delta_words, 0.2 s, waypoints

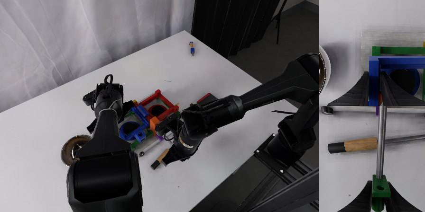R 69 618 279, -7 99 10, 78 0 62, 16. L -163 598 383, -18 96 23, 77 -1 64, 14. Camera 697, 0 79 61, 100 0 0

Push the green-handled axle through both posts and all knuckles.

R right 0 close 15 L right 3 up 1 near 2 tipaway 0 close 14
